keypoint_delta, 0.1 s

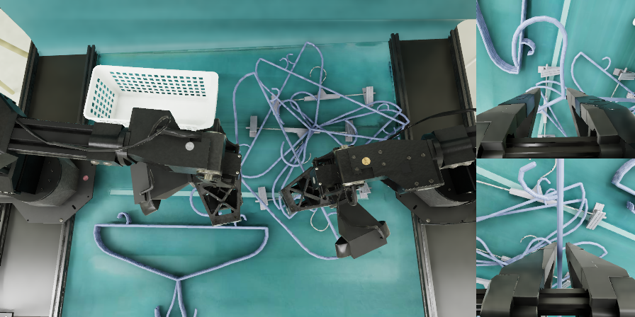R 141 613 95, 0 100 0, -92 0 -40, 3. L -37 564 101, -1 100 1, -19 -1 98, 23. Camera 799, -1 97 26, 100 1 0

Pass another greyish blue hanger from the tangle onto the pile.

R499499498496501497505501500 L501499502499501505501501496
